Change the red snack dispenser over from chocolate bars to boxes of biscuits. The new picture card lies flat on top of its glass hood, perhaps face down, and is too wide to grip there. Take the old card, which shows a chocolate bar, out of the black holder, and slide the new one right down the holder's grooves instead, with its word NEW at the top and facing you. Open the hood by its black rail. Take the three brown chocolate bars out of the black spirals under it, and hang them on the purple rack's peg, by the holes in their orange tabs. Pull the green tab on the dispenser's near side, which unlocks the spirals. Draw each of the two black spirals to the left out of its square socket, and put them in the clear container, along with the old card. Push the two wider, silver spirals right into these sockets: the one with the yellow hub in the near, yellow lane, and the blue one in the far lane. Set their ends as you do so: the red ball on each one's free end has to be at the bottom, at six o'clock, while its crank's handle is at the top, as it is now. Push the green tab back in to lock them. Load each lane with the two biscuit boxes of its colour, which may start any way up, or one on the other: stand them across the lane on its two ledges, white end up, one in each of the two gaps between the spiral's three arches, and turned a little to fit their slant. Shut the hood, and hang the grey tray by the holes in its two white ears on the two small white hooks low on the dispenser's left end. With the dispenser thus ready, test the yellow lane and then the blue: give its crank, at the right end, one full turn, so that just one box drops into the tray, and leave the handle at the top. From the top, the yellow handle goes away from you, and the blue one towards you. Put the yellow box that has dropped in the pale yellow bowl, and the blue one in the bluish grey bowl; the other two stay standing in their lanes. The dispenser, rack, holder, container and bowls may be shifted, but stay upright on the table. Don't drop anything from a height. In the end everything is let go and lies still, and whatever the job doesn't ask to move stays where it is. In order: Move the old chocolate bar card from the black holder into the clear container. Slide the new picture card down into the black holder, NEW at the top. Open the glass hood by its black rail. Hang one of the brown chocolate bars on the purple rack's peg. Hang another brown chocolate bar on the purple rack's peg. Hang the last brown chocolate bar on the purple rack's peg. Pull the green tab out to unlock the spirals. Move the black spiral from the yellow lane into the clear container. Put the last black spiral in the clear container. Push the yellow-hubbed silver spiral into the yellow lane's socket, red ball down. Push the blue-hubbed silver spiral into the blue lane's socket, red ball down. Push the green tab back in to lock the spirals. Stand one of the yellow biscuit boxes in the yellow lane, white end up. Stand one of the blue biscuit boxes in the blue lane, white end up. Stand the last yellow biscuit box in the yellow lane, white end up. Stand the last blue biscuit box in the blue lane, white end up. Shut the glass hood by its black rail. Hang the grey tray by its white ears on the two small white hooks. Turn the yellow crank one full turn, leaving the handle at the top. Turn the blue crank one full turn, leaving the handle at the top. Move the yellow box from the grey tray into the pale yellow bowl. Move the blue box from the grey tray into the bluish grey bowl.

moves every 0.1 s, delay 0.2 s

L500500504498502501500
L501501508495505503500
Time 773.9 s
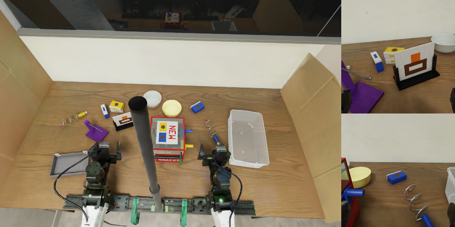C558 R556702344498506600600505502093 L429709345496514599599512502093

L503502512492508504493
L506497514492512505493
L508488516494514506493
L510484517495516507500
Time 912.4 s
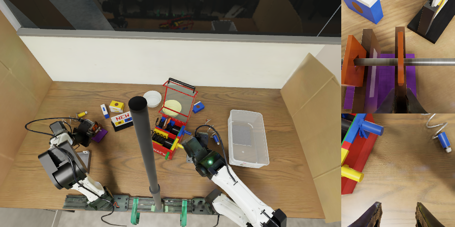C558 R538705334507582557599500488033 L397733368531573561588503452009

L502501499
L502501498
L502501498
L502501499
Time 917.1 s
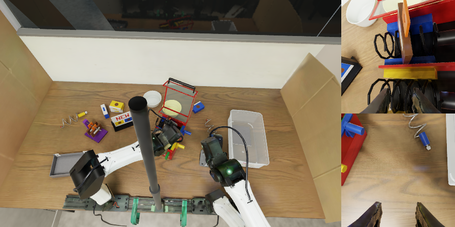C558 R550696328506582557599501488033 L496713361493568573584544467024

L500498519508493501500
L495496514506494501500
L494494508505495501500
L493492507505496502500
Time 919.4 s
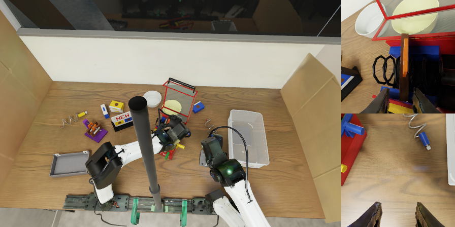C558 R550696328506582557599501488033 L497714371488562578588544479024

L498517501496504503500
L497517502496503503500
L496519502495503504500
L497518500495503504500
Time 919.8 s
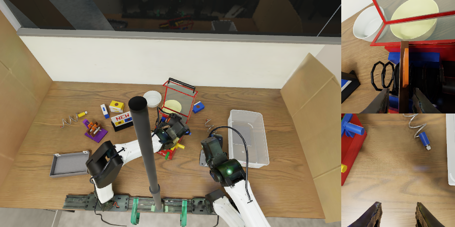C558 R550696328506582557599501488033 L497715373489562578588543478024

L498514499496504503500
L500510498497504502500
L499510497497503502500
L498510496497503503500
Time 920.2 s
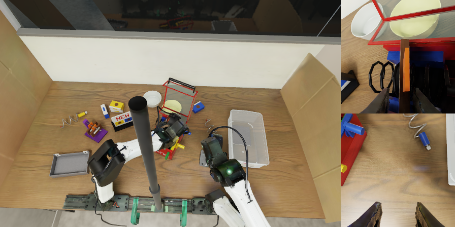C558 R550696328506582557599501488033 L497717374489563577587543477024

L498510496497503502500
L498510496497502502500
L498508496498502502500
L499504498
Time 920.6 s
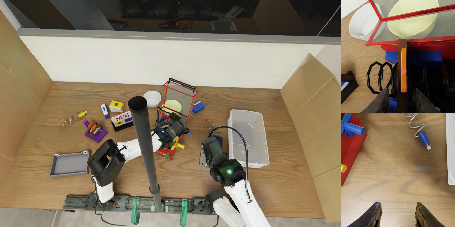C558 R550696328506582557599501488033 L496718374489564576586544475024

L499502498
hold
hold
hold
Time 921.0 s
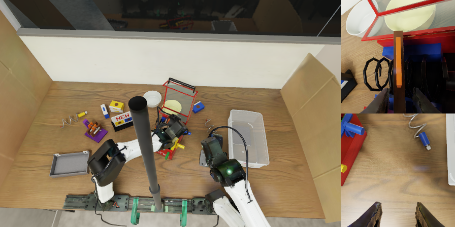C558 R550696328506582557599501488033 L496719373489565575585545474024

L500499500500499500476
L500499500500499500476
L501499500500500499492
L502499500500500499492
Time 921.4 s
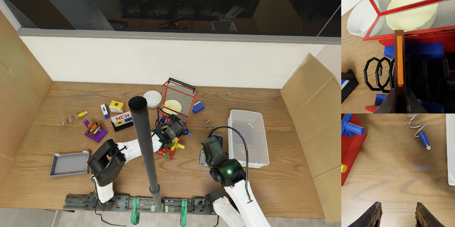C558 R550696328506582557599501488033 L496719373489565576585545474009

L502499500500500499492
L503490499
L504481499
L506470500
L507459501
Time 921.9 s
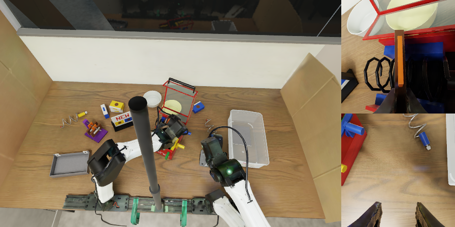C558 R550696328506582557599501488033 L496719373488565575585546473009

L501461500503500497492
L497465499504500495492
L483471497504501492492
L470476495503502491492
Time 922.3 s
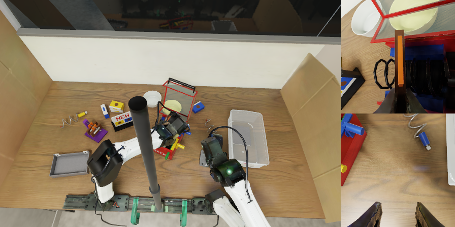C558 R550696328506582557599501488033 L495713372487567573584546472009

L456486491500503492492
L451495490498505493492
L451502488498507493492
L451506487497509493492
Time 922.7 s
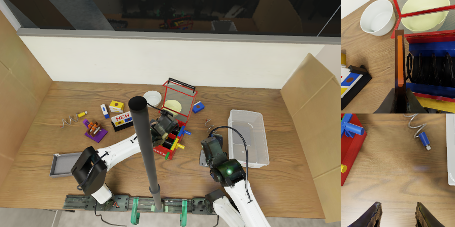C558 R550696328506582557599501488034 L483709371494568574588538472009

L448510485497510493492
L447513485497511492492
L451516484497512492492
L457517485497513492492
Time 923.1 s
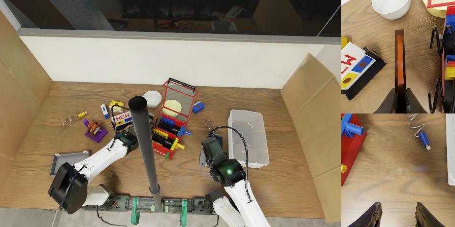C558 R550696328506582557599501488034 L461713367502570571591528470009

L463517486497514492492
L467515487498514492492
L470513488499515492492
L472512489501515492492
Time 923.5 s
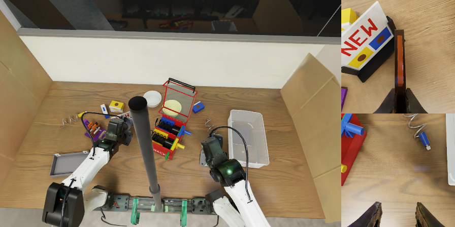C558 R550696328506582557599501488034 L442720363509574567592519466009

L473511489502515493492
L473511489502515493492
L471513490501515492492
L469514489500515492492
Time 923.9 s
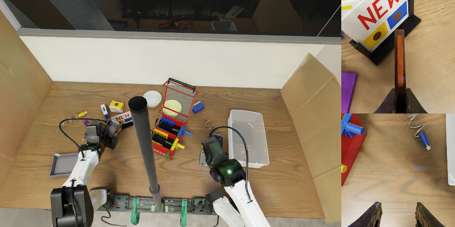C558 R550696328506582557599501488034 L427725361518574565592511462009

L474506495503515493492
L477494505508514496492
L481485515510512499492
L483485517509509501492
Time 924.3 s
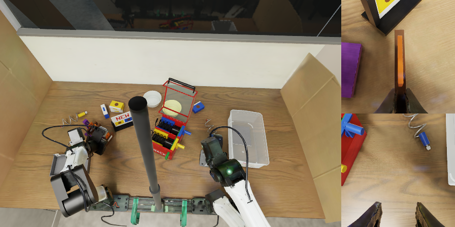C558 R550696328506582557599501488034 L416733355529576558590498457009

L490486515508507501492
L495487511507505501492
L499488508506504500492
L499489508505503500492
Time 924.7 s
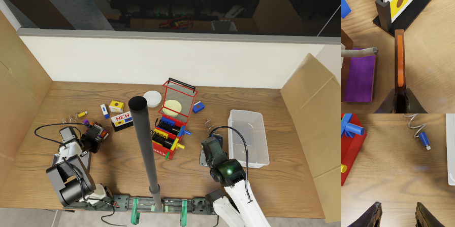C558 R550696328506582557599501488034 L412732358532574559588500452009

L499489508505503500492
L498489507504503500492
L499491506504502500492
L500495504
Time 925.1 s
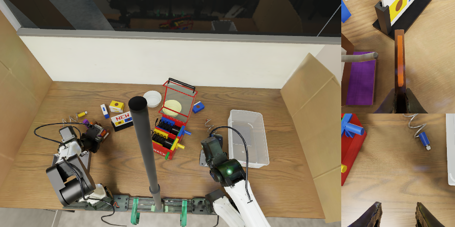C558 R550696328506582557599501488034 L412731359533573560587501451009

L500498502
hold
hold
hold
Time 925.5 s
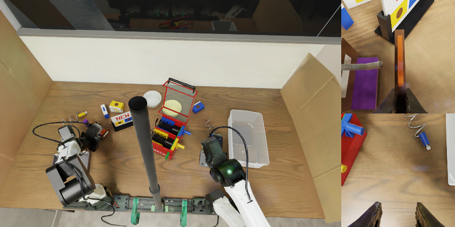C558 R550696328506582557599501488034 L412730360534571561586501450009

L498499501
L497499501
L496499501
L496500501
L497500501
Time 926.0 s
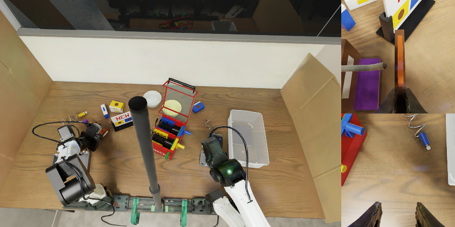C558 R550696328506582557599501488034 L411729360534571562587502450009

L497500501
L497500501
L497501501
L496502501
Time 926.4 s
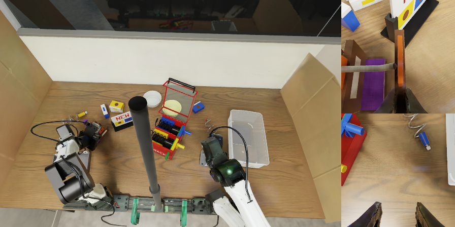C558 R550696328506582557599501488034 L409729361534571562586503450009

L494502501
L493503501
L493504500
L495503500
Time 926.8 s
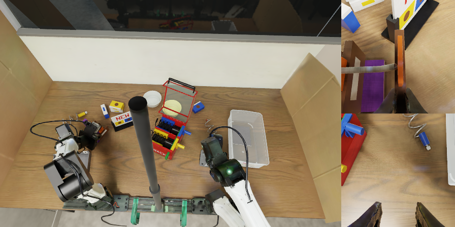C558 R550696328506582557599501488034 L409729362535571562586502449009

L497501500
L498500500
hold
hold
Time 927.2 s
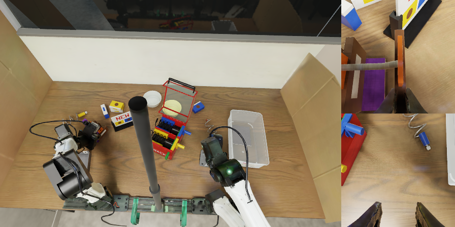C558 R550696328506582557599501488034 L408730362535571561586502449009

hold
hold
hold
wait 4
L498502501499499500492
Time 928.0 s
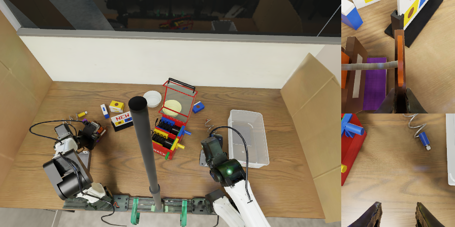C558 R550696328506582557599501488034 L407730362534571561586502450009

L495504502
L493505502
L493505503
L493504503
L493503504
L493502504
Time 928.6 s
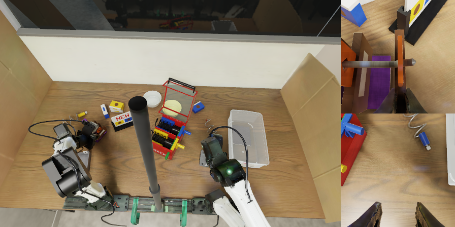C558 R550696328506582557599501488034 L405731363533572561587501451009

L494503504
L495503503
L498503502
L501503500
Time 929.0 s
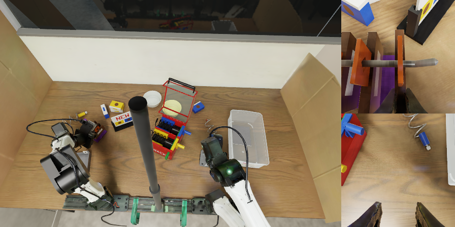C558 R550696328506582557599501488034 L401731365532572561587502451009

L503503499
L504503499
L504503499
L504503499
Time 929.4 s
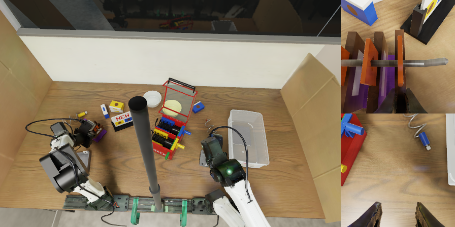C558 R550696328506582557599501488034 L401732365532572561587503451009

L504502499
L504501499
L504501499
L503501499
L503501499
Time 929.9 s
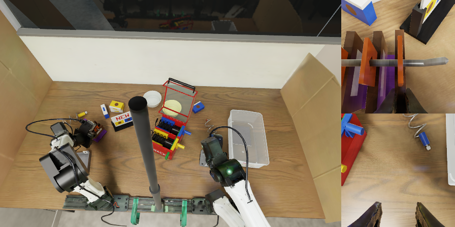C558 R550696328506582557599501488034 L401732365533572561587502451009

L502502499
L502502499
L502502499
L502502498
L501502498
L501502498
L501502499
L501502499
L501502498
L501501498499499499516
L501501499499500499516
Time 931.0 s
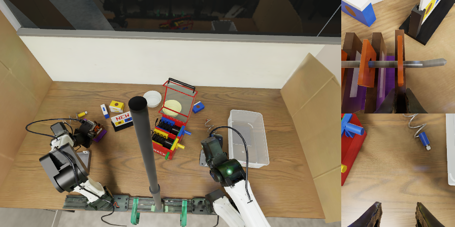C558 R550696328506582557599501488034 L401732365533572561587502451010

L501500500499500499512
L500500500
hold
hold
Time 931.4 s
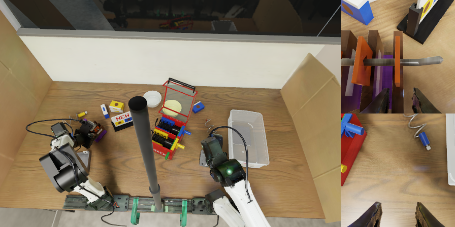C558 R550696328506582557599501488034 L402732365534572561587501451024

R492503499500502500500
R483506499500503500500
R474511499500506500500 L496493496
R470515500500511500500 L493487491
R468517500501514500500 L489479489502500502500
